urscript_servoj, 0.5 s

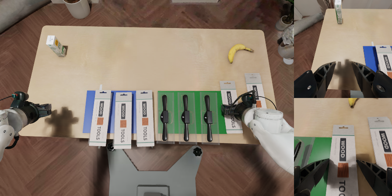R joints -17 -32 -15 -76 104 27 -14, 532 -334 12, 49 8 -87, 9 -100 -4, 73. L joints 10 -2 6 -96 -101 43 15, 450 470 140, 50 3 -86, 6 -100 0, 42. Camera 293 32 854, 29 3 -96, 7 -100 -1
servoj([-0.2998, -0.5610, -0.2671, -1.3266, 1.8087, 0.4722, -0.2423]) # right
rq_move(19) # right
servoj([0.1702, -0.0305, 0.1002, -1.6721, -1.7579, 0.7440, 0.2577]) # left
rq_move(120) # left

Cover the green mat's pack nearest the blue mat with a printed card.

servoj([-0.1991, -0.4759, -0.2130, -1.5833, 1.9321, 0.5555, -0.4783]) # right
rq_move(40) # right
rq_move(119) # left
